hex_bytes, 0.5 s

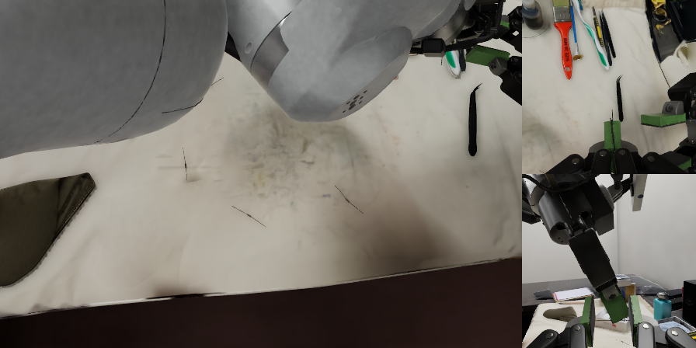R 257 596 419, -95 -26 16, 17 0 99, 35. L 218 610 433, 40 83 38, 92 -36 -18, 0. Camera 841, 2 92 39, 100 -2 0

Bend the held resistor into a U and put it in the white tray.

7F37F87FE8067E98049978058097F88057EE80DFFF
